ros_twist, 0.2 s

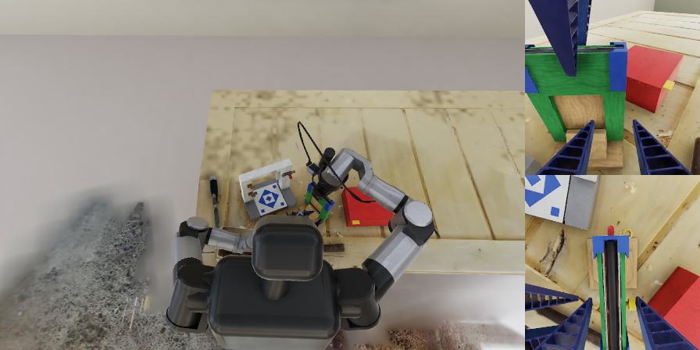R 428 -202 168, 17 11 -98, 62 -78 2, 49. L 358 -181 117, 61 -76 -21, -78 -62 -2, 43. Camera -134 11 1269, 51 3 -86, 2 -100 -2

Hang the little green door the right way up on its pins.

right_twist: {linear: {x: 0.011, y: 0.008, z: -0.064}, angular: {x: 0.00, y: 0.00, z: 0.00}}
right_gripper: {position: 0.046}
left_twist: {linear: {x: 0.000, y: 0.000, z: 0.000}, angular: {x: 0.00, y: 0.00, z: 0.00}}
left_gripper: {position: 0.044}
